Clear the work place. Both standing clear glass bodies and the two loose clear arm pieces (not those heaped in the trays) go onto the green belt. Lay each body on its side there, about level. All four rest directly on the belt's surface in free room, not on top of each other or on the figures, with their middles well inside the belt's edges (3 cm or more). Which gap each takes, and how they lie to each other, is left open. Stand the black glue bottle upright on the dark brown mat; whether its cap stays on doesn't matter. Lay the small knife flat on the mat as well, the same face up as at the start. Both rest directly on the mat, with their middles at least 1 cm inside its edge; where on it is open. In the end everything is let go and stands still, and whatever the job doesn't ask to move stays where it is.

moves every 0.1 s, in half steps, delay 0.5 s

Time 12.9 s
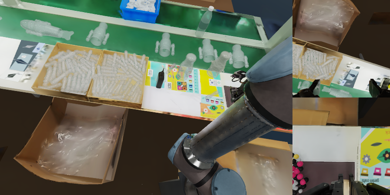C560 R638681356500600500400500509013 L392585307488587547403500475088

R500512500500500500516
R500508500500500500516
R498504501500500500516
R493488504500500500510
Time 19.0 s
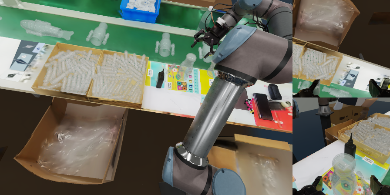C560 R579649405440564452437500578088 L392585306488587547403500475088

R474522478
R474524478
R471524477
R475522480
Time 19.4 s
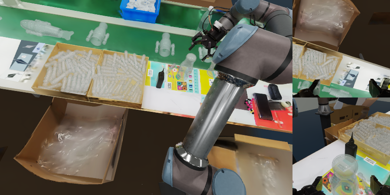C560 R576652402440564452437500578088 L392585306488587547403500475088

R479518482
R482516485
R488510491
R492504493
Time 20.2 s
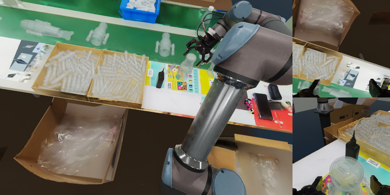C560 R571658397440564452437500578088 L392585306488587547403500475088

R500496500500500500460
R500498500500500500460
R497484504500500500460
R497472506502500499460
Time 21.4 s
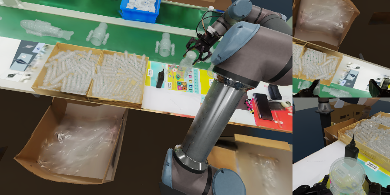C560 R569653398441566452434495575063 L392585306488587547403500475088

R480456530546456513490
R480456530546456513490
R480456530546456513490
R480458530546456513490
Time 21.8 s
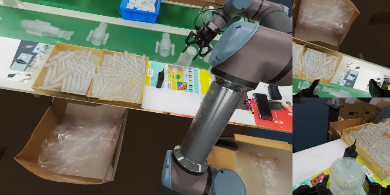C560 R566648401446571455423479560063 L392585306488587547403500475088

R480458530546456513490
R478458530546456513490
R478458530546456513490
R478458530546456513490
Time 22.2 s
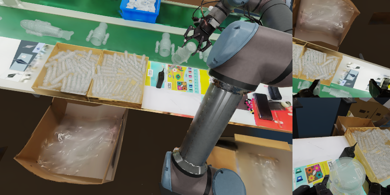C560 R564643404450576459415465540063 L392585306488587547403500475088

R478458530546456513490
R476458531548456512490
R476458531548456512490
R476458531546456513490
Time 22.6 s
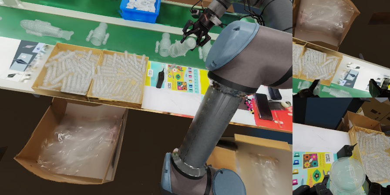C560 R561638407452581465412455516063 L392585306488587547403500475088

R479464528541460512490
R483470523535466510490
R489480517524476507490
R492488511516486505490
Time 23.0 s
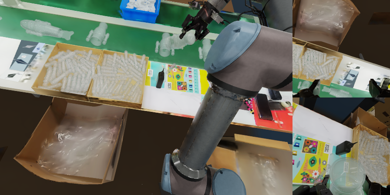C560 R559633410453584472414450494063 L392585306488587547403500475088

R497494506508492502490
R497498504505496502490
hold
hold
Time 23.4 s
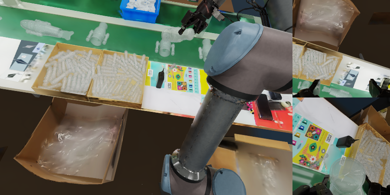C560 R556628414453586479420449469063 L392585306488587547403500475088

hold
hold
hold
R496506514503496501490
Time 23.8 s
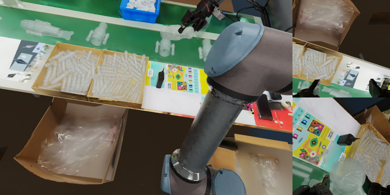C560 R555627414453586481422449465063 L392585306488587547403500475088

R482524549512488505490
R456552602528474510490
R424588659544456514490
R388622706562440521490
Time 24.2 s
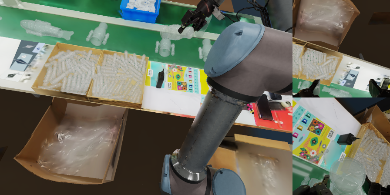C560 R555627415453586481422449464063 L392585306488587547403500475088

R404604672551450518490
R376626688561440519490
R351644693569434521490
R377618653557446516490
R353634655563440518490
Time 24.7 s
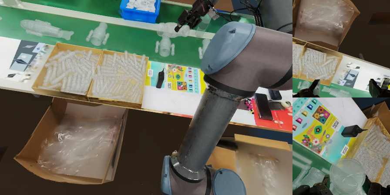C560 R549634428451586487430452448063 L392585306488587547403500475088

R341642643567436518490
R370614609553450514490
R364618596553448514490
R375608576548454512490
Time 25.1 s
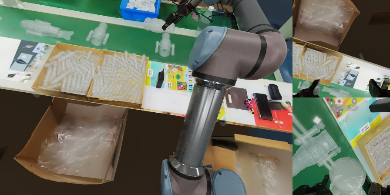C560 R534649451446584496450464421063 L392585306488587547403500475088

R395592558540462510490
R426566539529474507490
R454542523516484505490
R476526514508492502490
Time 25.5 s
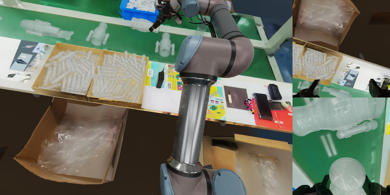C560 R517664467440580503473484405063 L392585306488587547403500475088

R488514507
R495510503
R497508502
R498506501
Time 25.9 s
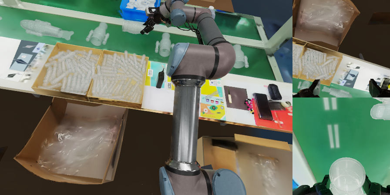C560 R506673473437577507487498401063 L392585306488587547403500475088

hold
hold
hold
hold
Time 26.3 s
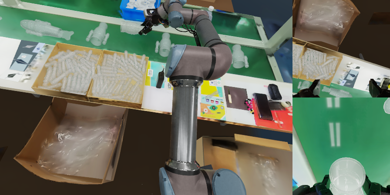C560 R504675474436577507489500401063 L392585306488587547403500475088

hold
R502510499
R502522499
R502534499
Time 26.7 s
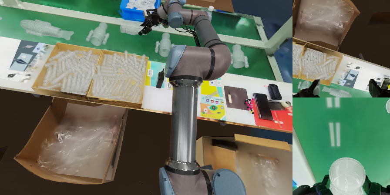C560 R504675474436577507489500401063 L392585306488587547403500475088

R502536499
R502532499
R502526499
R502520499500500500525
R500514500500500500525
R500510500500500500525
R500506500500500500525
R507488496501500497522
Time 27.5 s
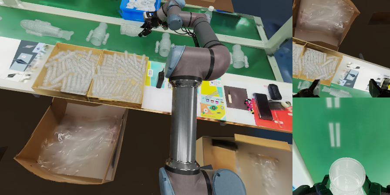C560 R504679474436577507489500401063 L392585306488587547403500475088

R512468493501498497507
R533444482503494480500
R552418474507490467500
R570410466508488452500
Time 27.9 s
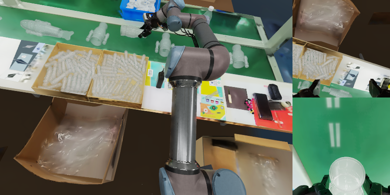C560 R504681474436577507489500401081 L392585306488587547403500475088

R581406457510486444500
R579414456509486447500
R575422458509486449500
R559440467506490462500
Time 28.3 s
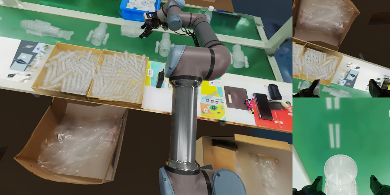C560 R506677473439579506490500400087 L392585306488587547403500475088

R545454475504492470500
R530468484504494482500
R517478490503496489500
R508486493502498495500
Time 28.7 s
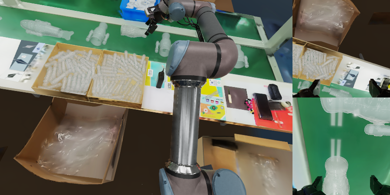C560 R516667468458590506497506400087 L392585307488587547403500475088

R504490495
R501492497
R502492499
R500494500
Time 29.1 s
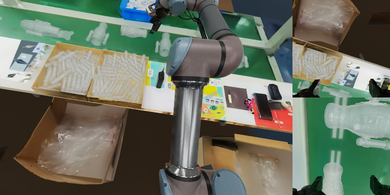C560 R521663465468595507500507400087 L392585307488587547403500475088

R500496500
hold
hold
hold
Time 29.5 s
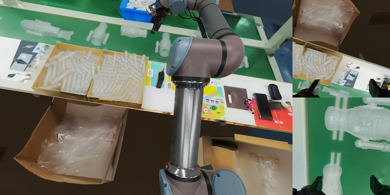C560 R521662465469595507501508400087 L392585307488587547403500475088

hold
hold
R506502499501498497500
R524504498505496493500
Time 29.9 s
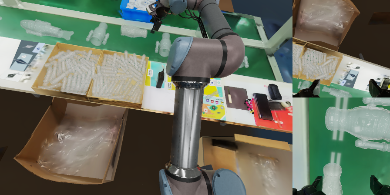C560 R521661465469595507501508400087 L392585306488587547403500475088

R551508497511492483500
R585510492517488472500
R624510484523484460500
R656508473526480449500
R686504456530478438500
R709496436529476429500
R726486413528476423500
R735474388524478416500
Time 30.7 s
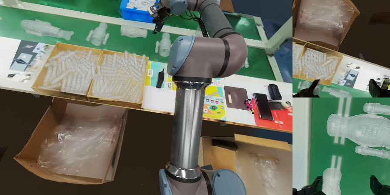C560 R528662464477597511506512401087 L392585307488587547403500475088

R680474404517484436500
R680466384513486433500
R679456364510488431500
R685446335508490424500
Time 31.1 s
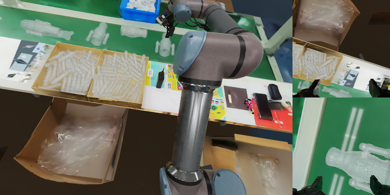C560 R550663459501598522520521404087 L392585307488587547403500475088

R646454364505494440500
R640450349504496441500
R630446339500500443500
R624444328498502444500
